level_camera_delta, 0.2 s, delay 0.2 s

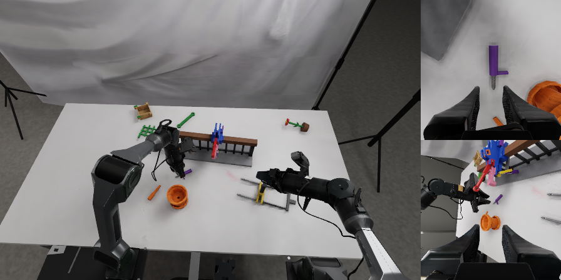R 164 667 324, -73 51 46, 59 81 3, 30. L -135 852 451, 4 100 -7, 46 -8 -89, 30. Camera 910, 0 82 57, 100 0 0

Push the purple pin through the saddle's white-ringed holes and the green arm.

R500500500500500500501 L499527493500501500501
